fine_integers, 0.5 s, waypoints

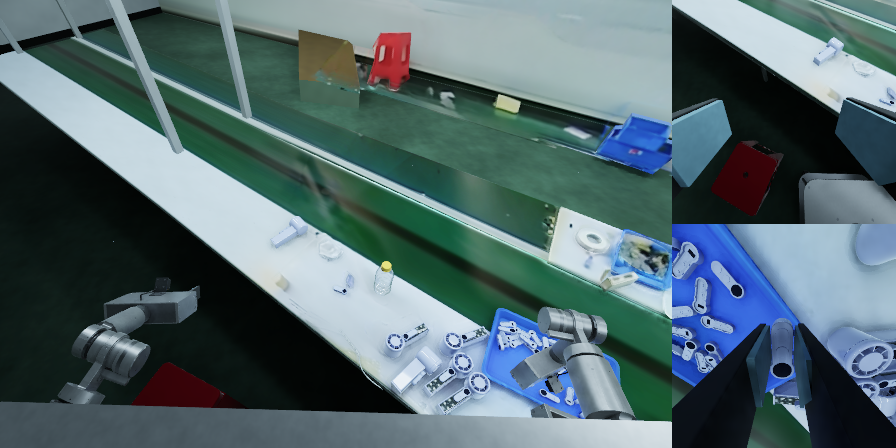R 343 -479 101, 0 -1 -100, -39 92 -1, 17. L 468 404 260, 72 1 -70, 4 -100 2, 82. Base. Camera 71 -1 962, 67 2 -74, 3 -100 0
34276,-47935,10075,6302,-30720,184,1696,46825,40416,25969,28876,704,12181,8200,0,0,0

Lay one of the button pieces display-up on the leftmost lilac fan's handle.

20767,-46969,9261,6179,-30652,378,1163,46832,40404,25948,28889,696,12157,8200,5,0,8
